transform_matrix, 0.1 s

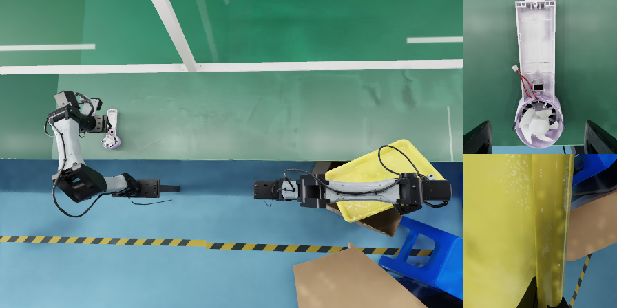R -31 -685 237, -21 -34 -92, -89 -32 32, 6. L 251 419 119, 9 0 -100, -1 -100 0, 67. Camera 4 -188 1258, 12 6 -99, 1 -100 -6
right matrix: 0.403 -0.890 -0.212 -0.031 -0.885 -0.320 -0.337 -0.685 0.232 0.323 -0.917 0.237; gripper: 0.006
left matrix: 0.996 -0.009 0.092 0.251 -0.009 -1.000 -0.001 0.419 0.092 0.001 -0.996 0.119; gripper: 0.067

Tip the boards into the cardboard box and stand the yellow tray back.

right matrix: 0.318 -0.945 0.079 0.056 -0.943 -0.324 -0.074 -0.637 0.095 -0.051 -0.994 0.188; gripper: 0.000
left matrix: 0.996 -0.009 0.093 0.251 -0.009 -1.000 -0.001 0.419 0.093 0.000 -0.996 0.119
